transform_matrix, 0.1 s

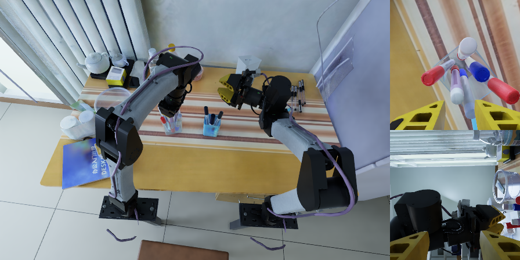R 372 -57 284, 37 93 1, 0 1 -100, 44. L 336 127 179, 11 24 -97, 94 -35 2, 26. Camera -91 18 826, 47 1 -88, 5 -100 1
right matrix: 0.927 -0.001 0.375 0.372 -0.375 0.010 0.927 -0.057 -0.005 -1.000 0.009 0.284; gripper: 0.044
left matrix: 0.328 0.938 0.112 0.336 0.908 -0.346 0.237 0.127 0.261 0.024 -0.965 0.179; gripper: 0.026

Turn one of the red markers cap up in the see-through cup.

right matrix: 0.927 -0.001 0.375 0.372 -0.375 0.010 0.927 -0.056 -0.005 -1.000 0.009 0.284
left matrix: 0.356 0.928 0.107 0.338 0.901 -0.371 0.225 0.126 0.249 0.017 -0.968 0.163; gripper: 0.025
